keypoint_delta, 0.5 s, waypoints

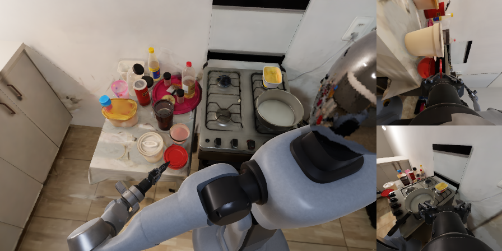R 618 730 653, -54 59 60, 74 -1 67, 102. L -92 992 406, 64 13 76, 14 -99 5, 7. Camera 1113, 0 85 52, 100 0 0

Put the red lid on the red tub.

L499525519498504499501489500
